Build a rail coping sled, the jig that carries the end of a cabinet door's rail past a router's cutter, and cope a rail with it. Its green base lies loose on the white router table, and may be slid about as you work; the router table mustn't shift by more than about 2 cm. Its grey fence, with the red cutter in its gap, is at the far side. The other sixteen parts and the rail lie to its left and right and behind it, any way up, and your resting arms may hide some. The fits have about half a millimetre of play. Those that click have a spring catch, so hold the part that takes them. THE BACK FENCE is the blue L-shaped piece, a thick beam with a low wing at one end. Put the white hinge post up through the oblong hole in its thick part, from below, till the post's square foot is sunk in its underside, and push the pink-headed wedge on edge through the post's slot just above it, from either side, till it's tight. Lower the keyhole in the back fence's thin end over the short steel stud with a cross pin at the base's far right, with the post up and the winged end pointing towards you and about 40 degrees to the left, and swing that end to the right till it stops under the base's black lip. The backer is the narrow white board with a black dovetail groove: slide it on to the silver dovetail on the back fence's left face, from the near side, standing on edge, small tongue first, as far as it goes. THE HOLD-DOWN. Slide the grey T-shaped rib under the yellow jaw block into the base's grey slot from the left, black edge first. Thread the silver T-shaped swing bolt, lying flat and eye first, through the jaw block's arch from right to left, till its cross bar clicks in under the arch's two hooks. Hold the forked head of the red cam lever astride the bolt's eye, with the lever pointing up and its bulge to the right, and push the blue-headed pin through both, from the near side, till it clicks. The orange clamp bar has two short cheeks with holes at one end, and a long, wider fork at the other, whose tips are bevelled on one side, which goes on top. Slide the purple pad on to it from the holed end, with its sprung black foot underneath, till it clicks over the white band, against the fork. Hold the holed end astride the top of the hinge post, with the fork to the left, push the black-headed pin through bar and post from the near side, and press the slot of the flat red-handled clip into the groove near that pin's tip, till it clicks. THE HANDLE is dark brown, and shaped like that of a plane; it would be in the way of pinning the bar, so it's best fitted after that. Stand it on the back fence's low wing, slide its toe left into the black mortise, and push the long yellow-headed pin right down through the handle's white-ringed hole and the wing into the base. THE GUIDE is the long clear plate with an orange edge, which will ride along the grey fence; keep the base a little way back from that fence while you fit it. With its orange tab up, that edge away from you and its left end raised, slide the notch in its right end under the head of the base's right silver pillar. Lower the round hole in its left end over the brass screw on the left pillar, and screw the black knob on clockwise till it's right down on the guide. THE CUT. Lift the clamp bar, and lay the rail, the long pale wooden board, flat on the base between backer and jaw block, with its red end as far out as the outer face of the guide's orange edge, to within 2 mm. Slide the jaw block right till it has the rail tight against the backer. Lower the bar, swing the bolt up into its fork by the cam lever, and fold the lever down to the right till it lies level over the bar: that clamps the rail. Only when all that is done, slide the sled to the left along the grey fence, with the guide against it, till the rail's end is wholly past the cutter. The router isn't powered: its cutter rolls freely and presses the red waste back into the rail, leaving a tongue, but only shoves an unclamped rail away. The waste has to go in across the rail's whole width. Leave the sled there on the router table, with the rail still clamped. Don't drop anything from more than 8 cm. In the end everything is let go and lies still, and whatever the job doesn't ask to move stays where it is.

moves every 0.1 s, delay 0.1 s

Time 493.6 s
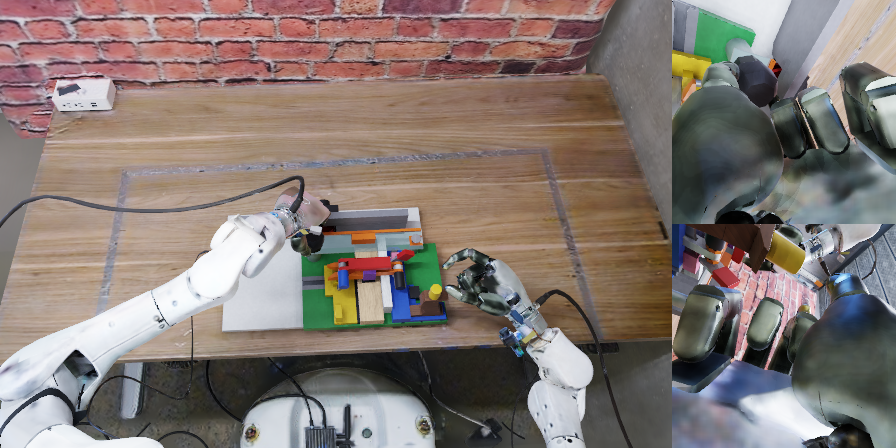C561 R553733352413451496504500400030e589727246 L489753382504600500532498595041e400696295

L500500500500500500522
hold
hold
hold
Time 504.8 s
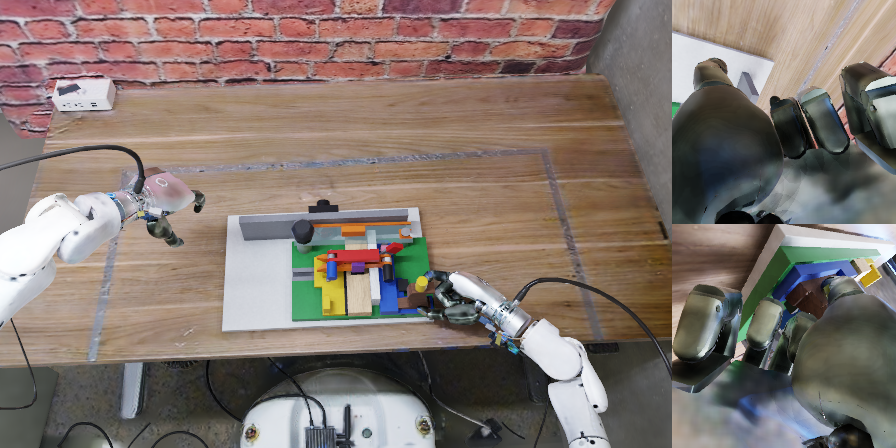C561 R544767353404526496504500400019e595723241 L429732379504600501532498595063e377665267

R495500503
R497500503
R498500504
R498500504
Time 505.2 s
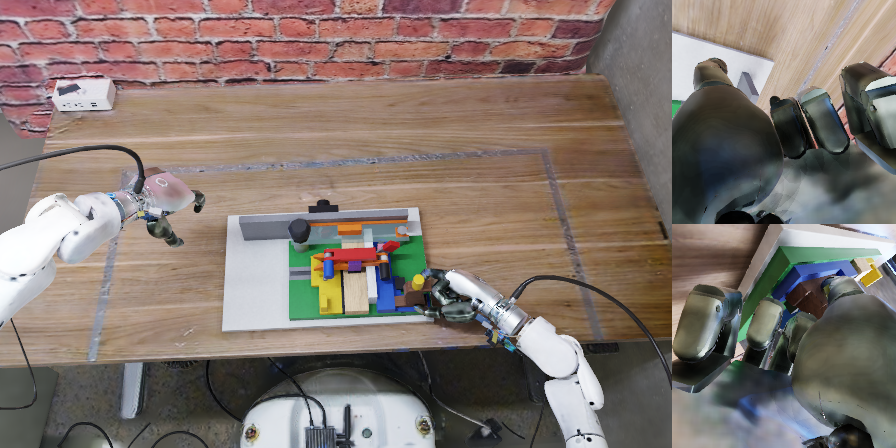C561 R542767354404526496504501400019e595724242 L429732379504600501532498595063e377665267

R499500504
R499500505
R500500500
hold
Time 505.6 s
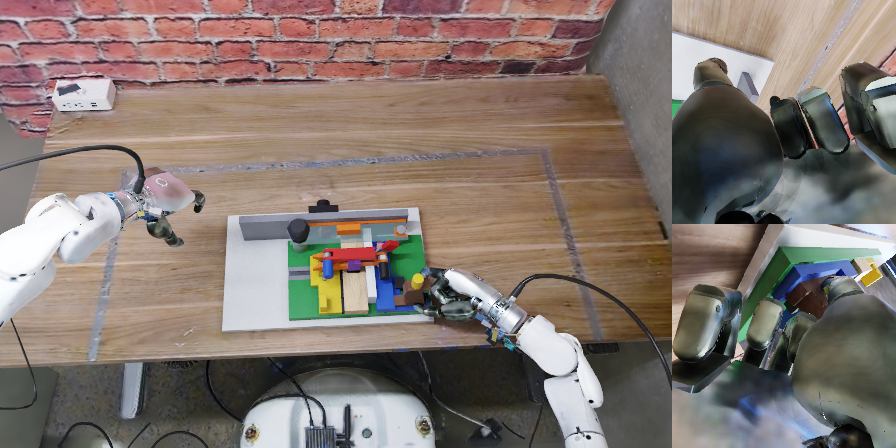C561 R542767355404526495505501400019e595724242 L429732379504600501532498595063e377665267

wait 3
R498500502
R496500503
R494500503
R493500502
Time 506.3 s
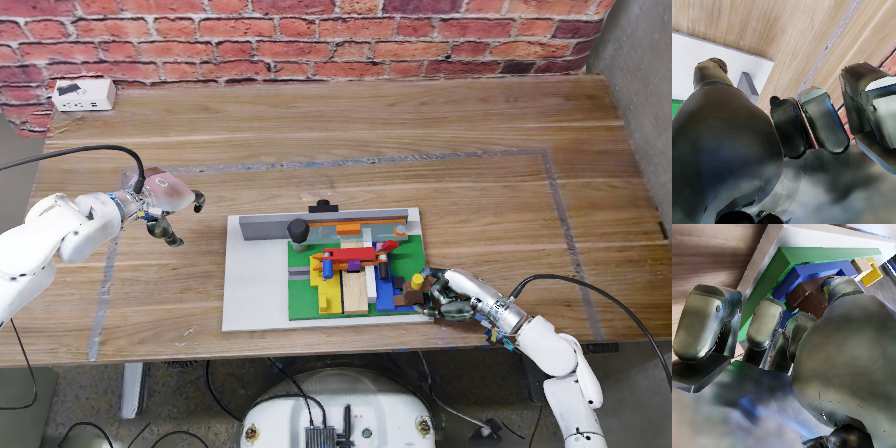C561 R542767355404526496505501400019e594724242 L429732379504600501532498595063e377665267

R493500502
R493500502
R494500502
R496500502
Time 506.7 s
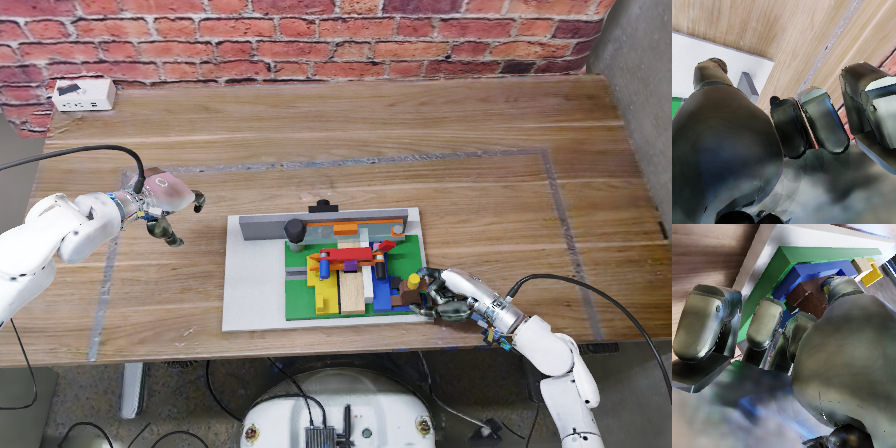C561 R540767355404527496505501400019e594724242 L429732379504600501532498595063e377665267

R498500502
R498500502
R498500502
R498500502
R498500502
R498500502
R495500502
R492500501
R490500501
R490500501
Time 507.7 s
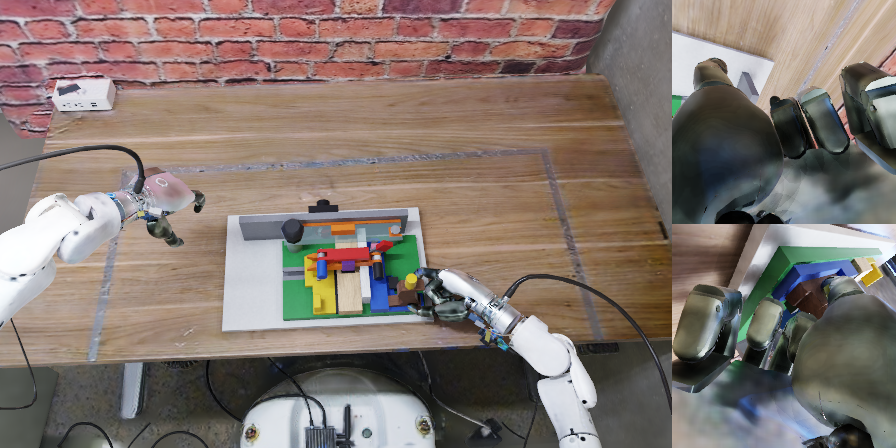C561 R539767355404527496505501400019e593725241 L429732379504600501532498595063e377665267

R490500502
R490500502
R490500501
R490500501
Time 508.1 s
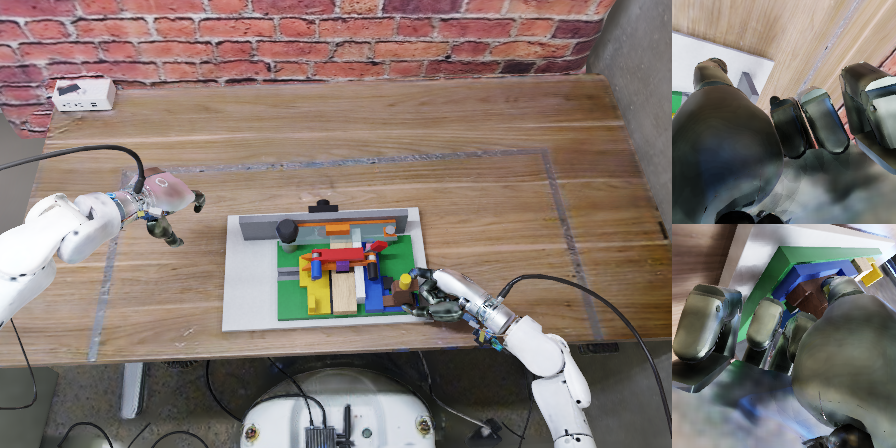C561 R536767355404527496505501400019e592725241 L429732379504600501532498595063e377665267

R490500501
R490500501
R493500501
R496500502
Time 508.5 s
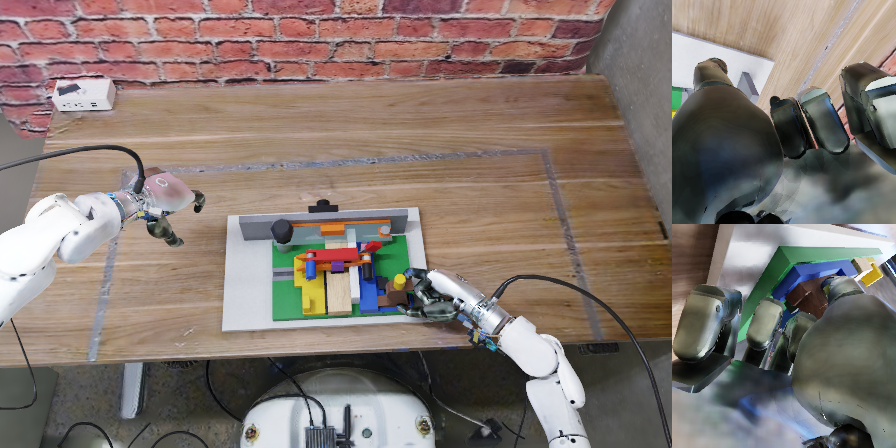C561 R533767355404526496504501400019e591725240 L429732379504600501532498595063e377665267

R497500502
R497500501
R497500501
R497500501
R497500501
R497500501
R494500501
R491499501
R489499501
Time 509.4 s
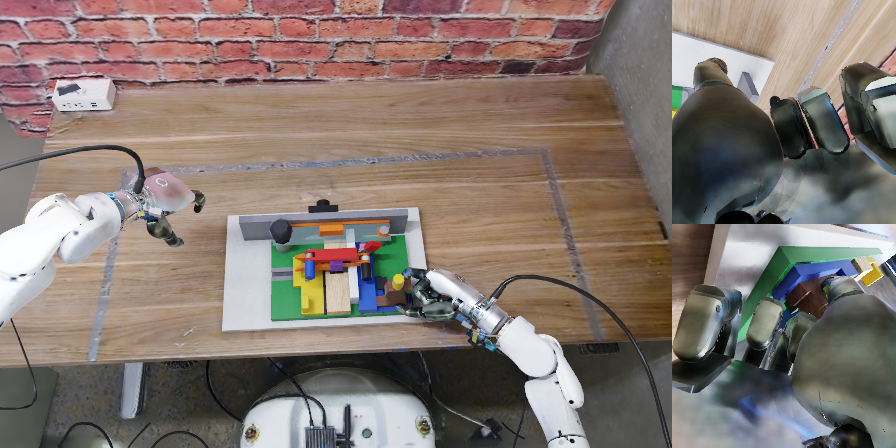C561 R533766355404527496504501400019e590726240 L429732379504600501532498595063e377665267

R489499501
R490499501
R490499501
R490500501
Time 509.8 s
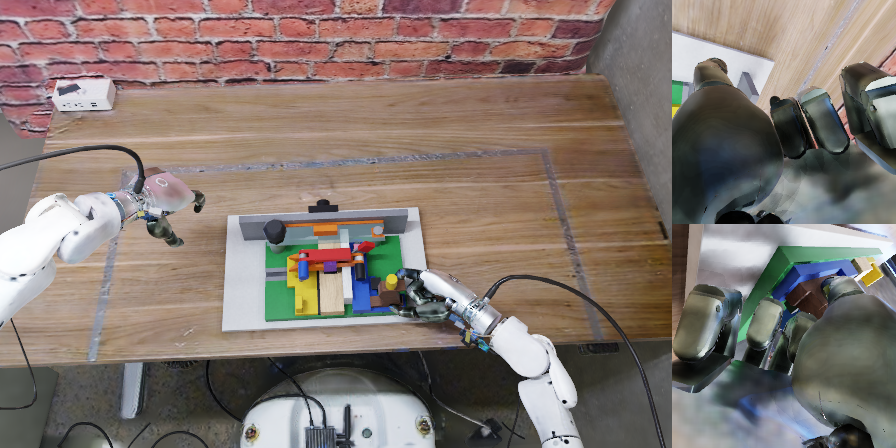C561 R530766354404527496504500400019e589726240 L429732379504600501532498595063e377665267

R489500501
R489499501
R490499501
R493500501
